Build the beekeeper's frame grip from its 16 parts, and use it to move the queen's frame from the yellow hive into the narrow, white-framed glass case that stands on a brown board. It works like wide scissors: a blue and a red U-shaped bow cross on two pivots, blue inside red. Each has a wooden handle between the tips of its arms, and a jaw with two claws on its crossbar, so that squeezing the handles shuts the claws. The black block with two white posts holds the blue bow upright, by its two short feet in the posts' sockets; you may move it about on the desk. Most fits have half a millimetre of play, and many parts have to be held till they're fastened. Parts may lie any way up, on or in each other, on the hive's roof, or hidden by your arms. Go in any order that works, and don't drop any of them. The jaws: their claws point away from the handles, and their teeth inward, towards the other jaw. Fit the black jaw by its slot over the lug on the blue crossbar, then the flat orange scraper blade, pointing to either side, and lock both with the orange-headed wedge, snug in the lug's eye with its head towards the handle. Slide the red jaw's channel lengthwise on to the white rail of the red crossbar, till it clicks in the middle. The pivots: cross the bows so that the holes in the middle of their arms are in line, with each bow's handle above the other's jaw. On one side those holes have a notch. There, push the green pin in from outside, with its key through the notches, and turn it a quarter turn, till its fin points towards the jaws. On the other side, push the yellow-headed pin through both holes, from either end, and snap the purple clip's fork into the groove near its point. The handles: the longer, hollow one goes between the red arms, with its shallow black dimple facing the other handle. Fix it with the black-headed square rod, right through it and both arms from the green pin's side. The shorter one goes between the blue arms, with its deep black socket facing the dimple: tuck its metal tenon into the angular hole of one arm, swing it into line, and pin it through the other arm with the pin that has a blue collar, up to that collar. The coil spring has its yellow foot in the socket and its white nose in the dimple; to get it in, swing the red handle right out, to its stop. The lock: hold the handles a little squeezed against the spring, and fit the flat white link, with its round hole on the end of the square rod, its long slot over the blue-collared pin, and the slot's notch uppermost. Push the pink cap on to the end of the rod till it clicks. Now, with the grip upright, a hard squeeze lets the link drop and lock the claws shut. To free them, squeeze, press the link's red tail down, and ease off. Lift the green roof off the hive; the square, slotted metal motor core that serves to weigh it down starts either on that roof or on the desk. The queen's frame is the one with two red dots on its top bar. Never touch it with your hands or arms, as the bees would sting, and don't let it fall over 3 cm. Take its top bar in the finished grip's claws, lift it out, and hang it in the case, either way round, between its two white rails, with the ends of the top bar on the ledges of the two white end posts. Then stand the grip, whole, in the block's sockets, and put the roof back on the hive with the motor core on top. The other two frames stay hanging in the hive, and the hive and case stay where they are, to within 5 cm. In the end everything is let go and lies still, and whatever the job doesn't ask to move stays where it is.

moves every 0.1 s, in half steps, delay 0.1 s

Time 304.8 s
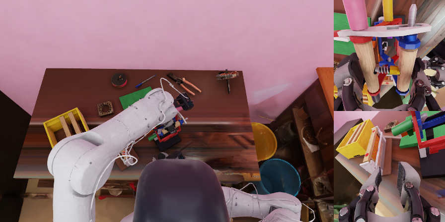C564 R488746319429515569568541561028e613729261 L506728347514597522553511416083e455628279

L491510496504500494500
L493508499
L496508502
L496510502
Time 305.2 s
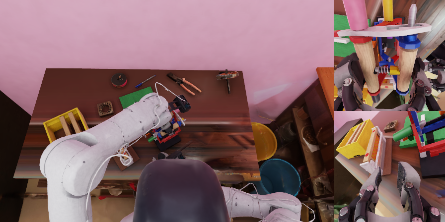C564 R488746319429515569568541561028e613729261 L505729346517596523553511416083e453626278

L493508499
L489504497
L496502500498500505500
L504502507496500509500
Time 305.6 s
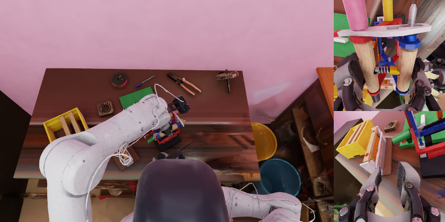C564 R488746319429515569568541561028e613729261 L504730346515596522553511416083e454627279

L508504507496500506500
L508506507496500506500
L510504506496500509500
L510504506496500506500
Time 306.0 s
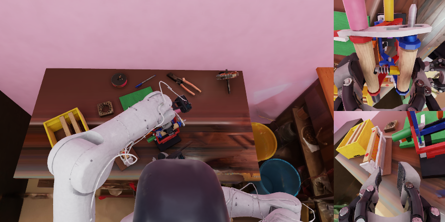C564 R488746319429515569568541561028e613729261 L506731347511597519553511416083e456629280

L505502504e497512511
Le491508509
hold
hold
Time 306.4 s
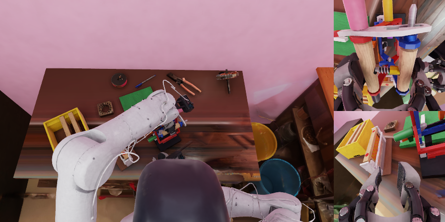C564 R488746319429515569568541561028e613729261 L506731347510598519552511415083e457631282

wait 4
L501504502
L502508504500498500500
L503514501
L502516499
L501518497
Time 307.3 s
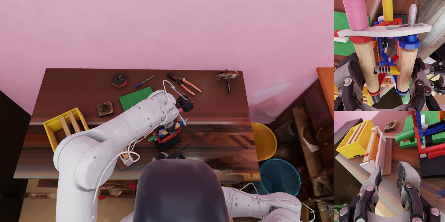C564 R488746319429515569568541561028e613729261 L506733348510598519553511416083e457632283

L501518497
L501516497
L501516497e492510511
L499516498e490512512
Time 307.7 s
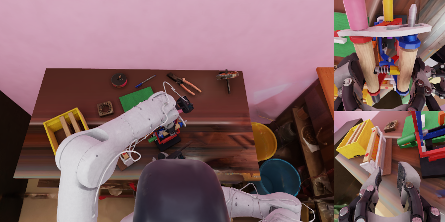C564 R488746319429515569568541561028e613729261 L506736348509598520553512416083e457633284

L502518495
L501512497
L501506497
L501504497
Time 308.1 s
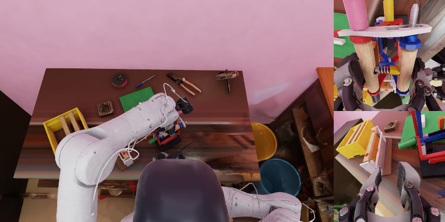C564 R488746319429515569568541561028e613729261 L506737348510598519553511416083e456634285

L501504497
hold
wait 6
L500502500500500500532
L498502501500500500532
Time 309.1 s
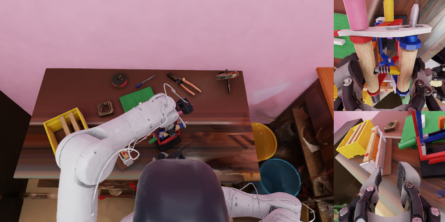C564 R488746319429515569568541561028e613729261 L507738347510598519553511416095e456634285

L498496501500500500520
L500496500
L500496500
L500496500
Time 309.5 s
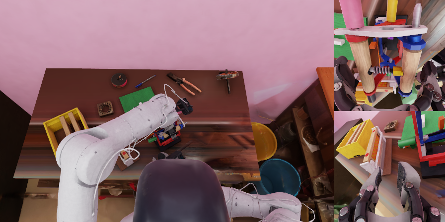C564 R488746319429515569568541561028e613729261 L506738347509598518553511416114e455633284

L500496500
L497462495
L495430489
L490420503504490498460
L485432510504482498460
L478458523504472498460e476492497
